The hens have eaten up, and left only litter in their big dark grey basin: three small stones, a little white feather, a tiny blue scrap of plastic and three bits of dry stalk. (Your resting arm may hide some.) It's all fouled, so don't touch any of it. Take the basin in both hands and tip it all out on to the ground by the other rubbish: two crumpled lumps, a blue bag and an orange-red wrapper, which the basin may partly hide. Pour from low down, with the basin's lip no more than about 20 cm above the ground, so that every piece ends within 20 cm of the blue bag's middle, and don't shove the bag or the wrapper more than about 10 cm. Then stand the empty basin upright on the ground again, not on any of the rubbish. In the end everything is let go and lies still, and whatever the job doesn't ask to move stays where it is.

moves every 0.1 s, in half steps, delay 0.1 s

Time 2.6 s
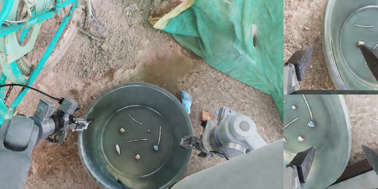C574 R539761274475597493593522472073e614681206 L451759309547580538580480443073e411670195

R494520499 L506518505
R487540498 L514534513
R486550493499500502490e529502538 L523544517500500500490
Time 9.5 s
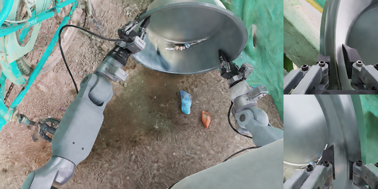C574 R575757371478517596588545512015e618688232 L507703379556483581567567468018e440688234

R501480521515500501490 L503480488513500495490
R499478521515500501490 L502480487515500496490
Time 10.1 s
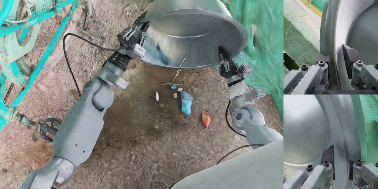C574 R575755374479506598589543517015e610693234 L507701375555473579568569476019e439688235

R501484512 L504486500
R501484512 L504486500
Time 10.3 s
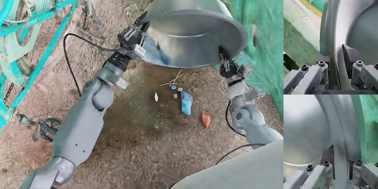C574 R575755374478505597589543517015e609693234 L507701375556472578568570476018e439688235

R499482511 L503486499
R499482511 L502486501
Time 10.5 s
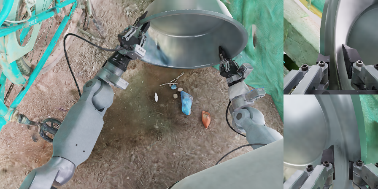C574 R575755374478505597589543518015e609693234 L507700375556472578568570476018e439688235

R499486511 L502488501
R498490508 L503492499
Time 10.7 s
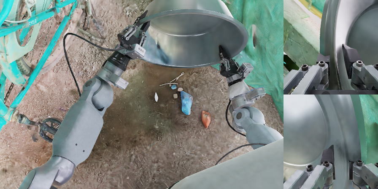C574 R575754374478504598588543518015e609693235 L507700375556472578568570477018e439688235

R500494504 L503496499
R501496503 L504498497
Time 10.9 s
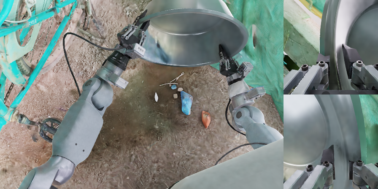C574 R575754375478504598588543518015e609693235 L507699375556471578568570477018e439688235

L504500497
hold
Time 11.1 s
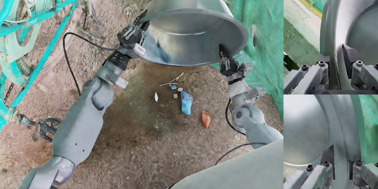C574 R575754375478503598588543518015e609693235 L507699375556471578568570477018e439688235

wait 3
R492502489493500501490 L496504500492500498490
R483506479487500500490 L488508501485500499490
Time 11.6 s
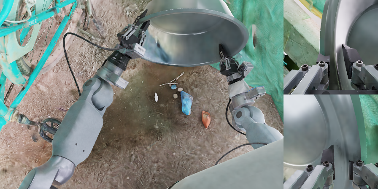C574 R576754375479505598589543517016e610692234 L507699375556472578569568476018e438687235

R469514454476496500485 L474516499477498502490
R459520441469494501485 L466524497470496503490
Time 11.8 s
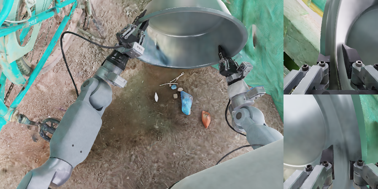C574 R574755373479511597589544514016e612691231 L505700375555477580569567472018e437687233

R455520428466494502485 L460530490466496502490
R451520421463494503490 L459534487464496501490
